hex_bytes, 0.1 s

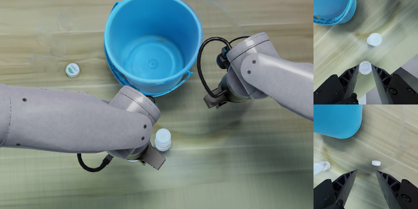R 159 1006 293, -5 100 8, 88 0 48, 44. L -49 971 160, 0 100 0, 80 0 -60, 31. Camera 1097, 0 97 26, 100 0 0

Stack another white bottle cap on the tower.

80F8548237EA7D78156E38448337E8800800800B25
